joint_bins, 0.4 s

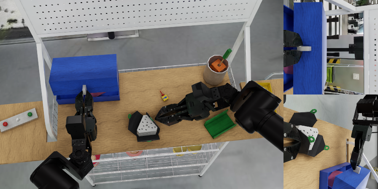R joints -55 -40 74 -71 -42 0 57, 506 -37 147, -3 87 -49, 100 3 0, 0. L joints -18 46 -44 -109 52 8 42, 603 204 193, 98 -2 -22, -2 -100 0, 8. Camera 146 60 1100, 43 -5 -90, -11 -99 0

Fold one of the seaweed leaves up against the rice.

127 127 128 125 127 131 128 0 135 126 125 136 117 113 123 15
